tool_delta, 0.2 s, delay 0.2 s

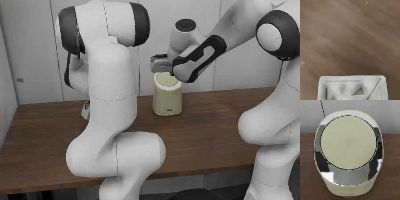R 98 551 1256, -8 85 52, 99 -1 16, 0. L -195 693 1166, -28 93 25, 66 0 75, 41. Camera 782, 0 47 88, 100 0 0

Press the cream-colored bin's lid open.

R557498584503479495500 L499499500500500500497
